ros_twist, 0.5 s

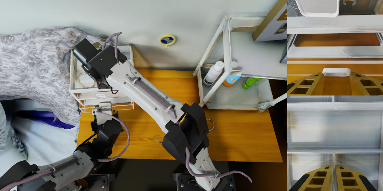R 359 96 156, 32 1 -95, 6 -100 1, 3. L 272 138 44, 85 6 -53, 7 -100 0, 33. Camera 65 -4 776, 35 0 -94, -1 -100 0

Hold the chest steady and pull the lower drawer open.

right_twist: {linear: {x: 0.001, y: -0.001, z: 0.000}, angular: {x: 0.00, y: 0.00, z: 0.00}}
right_gripper: {position: 0.000}
left_twist: {linear: {x: -0.051, y: -0.003, z: 0.002}, angular: {x: -0.01, y: 0.14, z: 0.00}}
left_gripper: {position: 0.026}
